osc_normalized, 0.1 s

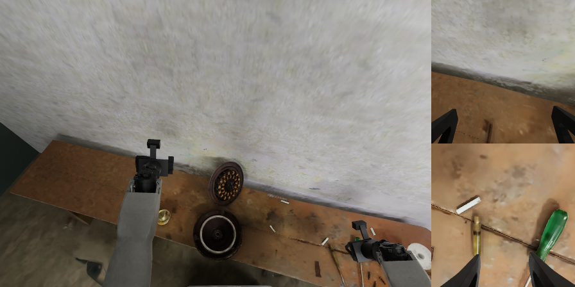R 308 -496 101, 28 3 -96, 14 -99 1, 46. L 595 294 333, 78 9 -62, 1 -99 -13, 89. Base. Camera 162 59 1063, 57 0 -82, 0 -100 -1

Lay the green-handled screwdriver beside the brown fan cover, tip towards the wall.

[0.006, -0.147, -0.041, -0.001, -0.008, -0.181, -0.08, 0.000, 0.000, 0.000, 0.000, 0.000, 0.000, -0.98, 0.000, 0.000, 0.000]
